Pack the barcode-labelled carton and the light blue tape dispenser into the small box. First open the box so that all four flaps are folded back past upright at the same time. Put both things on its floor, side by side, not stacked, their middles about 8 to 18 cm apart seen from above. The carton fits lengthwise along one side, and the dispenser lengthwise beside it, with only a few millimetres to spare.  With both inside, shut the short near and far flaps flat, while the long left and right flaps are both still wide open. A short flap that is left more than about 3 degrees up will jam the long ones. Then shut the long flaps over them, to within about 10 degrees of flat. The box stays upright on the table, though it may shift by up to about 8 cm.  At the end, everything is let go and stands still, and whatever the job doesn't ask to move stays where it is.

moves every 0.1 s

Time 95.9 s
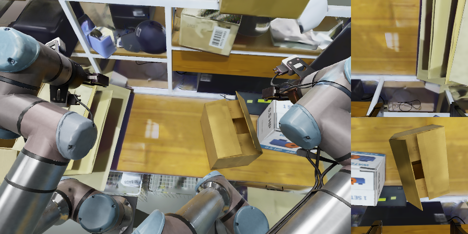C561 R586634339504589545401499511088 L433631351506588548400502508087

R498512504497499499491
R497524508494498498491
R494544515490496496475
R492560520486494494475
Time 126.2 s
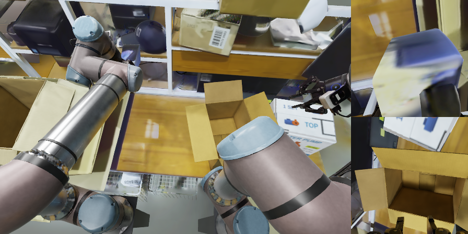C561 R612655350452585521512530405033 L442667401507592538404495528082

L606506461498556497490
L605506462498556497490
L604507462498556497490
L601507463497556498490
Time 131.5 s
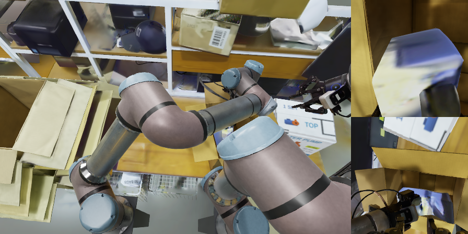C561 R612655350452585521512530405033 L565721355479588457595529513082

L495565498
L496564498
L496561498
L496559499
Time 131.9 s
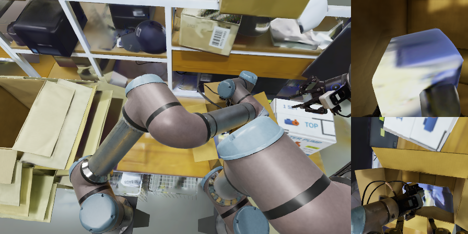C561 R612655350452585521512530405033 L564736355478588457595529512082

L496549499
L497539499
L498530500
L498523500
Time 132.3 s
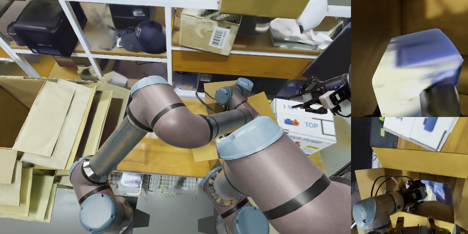C561 R612655350452585521512530405033 L563746355478588457595529512082

L499519500
L499517500
L499513500
L499509500
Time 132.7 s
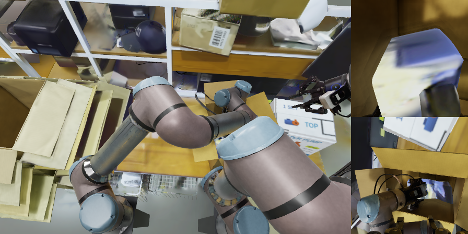C561 R612655350452585521512530405033 L563749355478588457595529513082

L499505500
L499503500
hold
hold
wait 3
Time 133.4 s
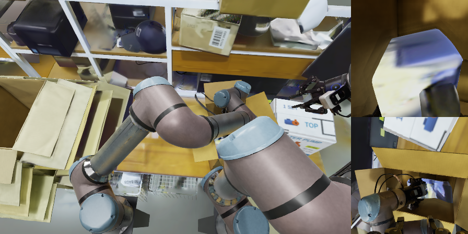C561 R612655350452585521512530405033 L563751355479588457595529513082

L500500500500500500514
L500500500500500500505
L500500500500500500505
L500500499500500500505
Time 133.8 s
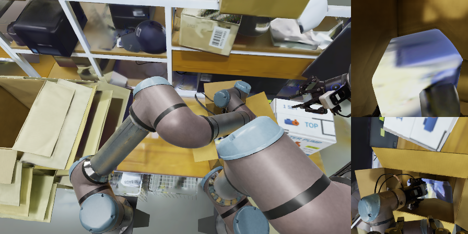C561 R612655350452585521512530405033 L563751355479588457595529513085

L500500499500500500505
hold
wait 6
L503491501
L505484501
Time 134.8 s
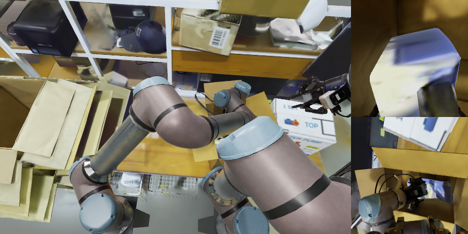C561 R612655350452585521512530405033 L563750354479588457595529513087

L507476502
L509471502
L510467502
L511465502
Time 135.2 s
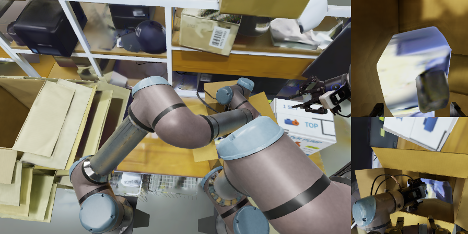C561 R612655350452585521512530405033 L565745355479588457595529513087

L514453502
L517443502
L520429504500499500500
L521419505500497499500
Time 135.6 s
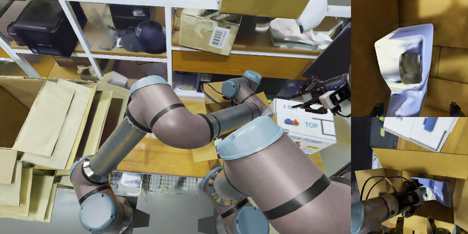C561 R612655350452585521512530405033 L569731355479588457595529513087

L513414509501489497500
L505412514501481495500
L490419520501469492500
L478426526502460489500
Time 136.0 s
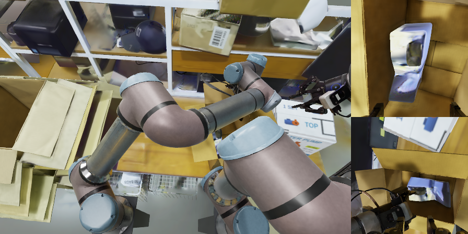C561 R612655350452585521512530405033 L571711358488589456593525526087

L468435529502454487500
L462442532502450486500
L458446533502448485500
L456448533502447485500
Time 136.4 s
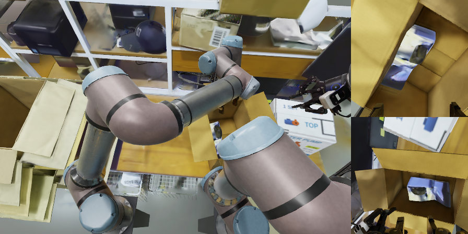C561 R612655350452585521512530405033 L563696365516590459577514562087

R495500507503502500500 L455449534502446485500
R490499514506503499500 L454450534502446485500
R485498521509505498500 L453450535502446484500
R481497526511506498500 L452450535502446484500
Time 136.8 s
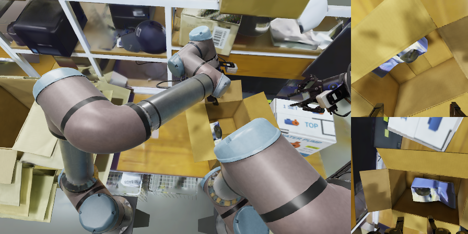C561 R611655352453585524511533406033 L554685373540587472548506587087

R476497534514508497500 L450451537503447483500
R472496540517509497500 L448453538503447482500
R468495547519510496500 L444455541505448481500
R464495551522511496500 L440457543507448480500
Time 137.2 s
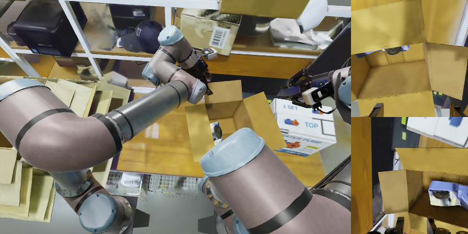C561 R605654361458582539504545411033 L540672383561580501501498600087

R462494554523512495500 L435460547509449479500
R460494556524513495500 L431462549511450479500
R459493557525513495500 L427465552513451478500
R458492557525513496500 L423467555515452477500
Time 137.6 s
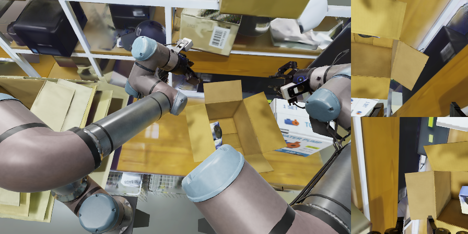C561 R596653375467574559498562421033 L525663394566567535459493591087

R457492557525512496500 L419468557517452477500
R457492556525512496500 L416469558518453477500
R457492556525512496500 L415469558519453477500
R457493555525512496500 L415470557519453477500
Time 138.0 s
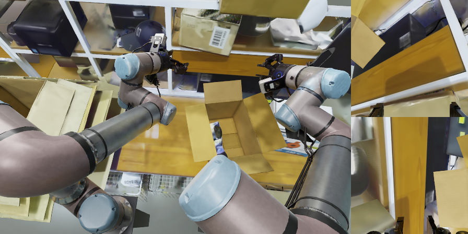C561 R586652389477561576493577436033 L505655408556547568426492567087

R458493553525512496500 L426475555517459480500
R460493552524512496500 L437479554514464482500
R464493545521511497500 L458485555510473487500
R469494539519510497500 L476491558507481491500
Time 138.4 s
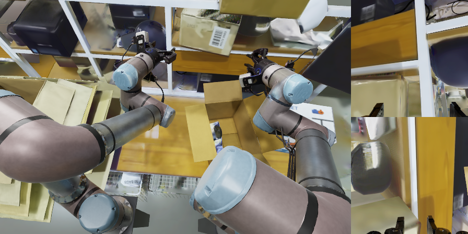C561 R578650400486547587491587451033 L491649420539531587409497542087

R472495534516508498500 L492495556505488494500
R475496531515508498500 L502498554503493497500
R482497523511505498500 L504500540501496498500
R488497516507504499500 L504501528
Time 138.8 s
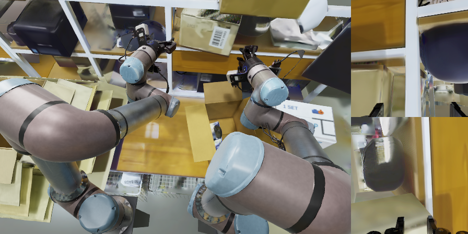C561 R571649409493535593490593465033 L489647433532526591406500533087

R493498509504502499500 L502502516
R496499505 L501503509
R498499502 L500503505
L500503503
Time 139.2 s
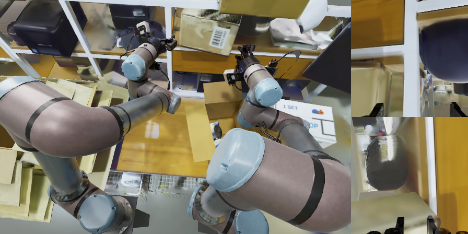C561 R570649411495533594490594467033 L490647436531526591405500532087

L499503502
L499502501
hold
hold
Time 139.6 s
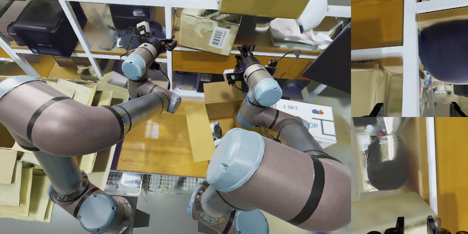C561 R570649411495532594490594467033 L490648437531526591405500532087

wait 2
R502498507494499503500 L504500506
R503495514488499505500 L508500514
R504492521482498508500 L511500521
R504490526478497509500 L512499527
